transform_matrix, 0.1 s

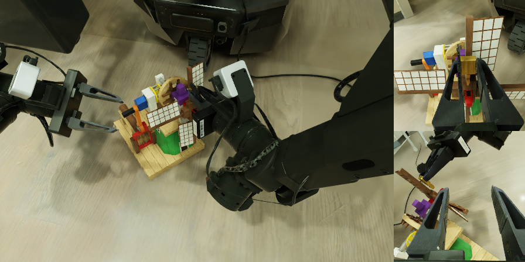R 272 -43 281, -4 100 -8, 92 0 -40, 44. L 176 77 261, -64 -75 -17, -75 66 -8, 15. Camera 516 163 642, -56 -14 -82, -25 97 0
right matrix: 0.400 0.916 -0.042 0.272 0.095 0.004 0.996 -0.043 0.912 -0.402 -0.085 0.281; gripper: 0.044
left matrix: -0.170 -0.746 -0.644 0.176 -0.073 0.661 -0.747 0.077 0.983 -0.079 -0.167 0.261; gripper: 0.015

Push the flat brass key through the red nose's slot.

right matrix: 0.400 0.915 -0.042 0.272 0.095 0.005 0.996 -0.043 0.911 -0.403 -0.085 0.281; gripper: 0.045
left matrix: -0.165 -0.745 -0.647 0.175 -0.078 0.664 -0.744 0.077 0.983 -0.072 -0.168 0.257; gripper: 0.000
